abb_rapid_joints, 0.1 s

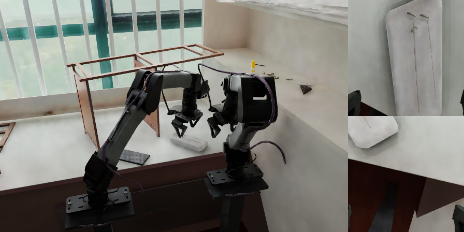R joints -14 56 38 -60 -6 -26, 172 -264 115, 23 6 -97, 22 -98 -1, 89. L joints -56 139 125 -73 -6 -94, 285 -146 78, 11 3 -99, 62 -78 4, 90. Camera -728 187 728, 85 -23 -48, -26 -96 0
T_ROB_R: MoveAbsJ [-14.2,55.6,37.8,-60.2,-6.4,-26.3], vmax, fine, tool0;
T_ROB_R: g_MoveTo 88.9;
T_ROB_L: MoveAbsJ [-55.6,139.3,124.8,-73.4,-6.1,-93.9], vmax, fine, tool0;
T_ROB_L: g_MoveTo 89.6;

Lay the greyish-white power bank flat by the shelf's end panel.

T_ROB_R: MoveAbsJ [-14.3,55.5,37.7,-60.4,-5.9,-25.8], vmax, fine, tool0;
T_ROB_R: g_MoveTo 89.6;
T_ROB_L: MoveAbsJ [-55.0,143.7,130.6,-78.0,-4.9,-94.9], vmax, fine, tool0;
